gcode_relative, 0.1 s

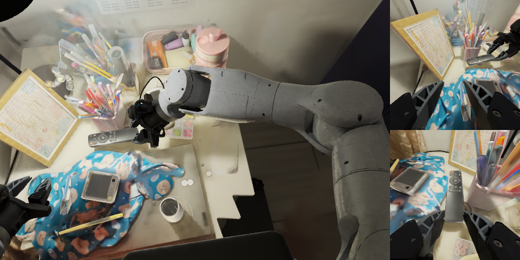R 402 133 63, -3 66 -75, 100 4 0, 38. L 274 353 150, 75 -16 -64, -21 -98 -1, 41. Camera 82 5 827, 37 -5 -93, -13 -99 0

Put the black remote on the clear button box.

T1 G91 G1 X-0.1 Y-0.1 Z0.5 A0.0 B0.0 C0.0 S0.0
T2 G91 G1 X0.0 Y0.0 Z0.0 A0.0 B0.0 C0.0 S41.8
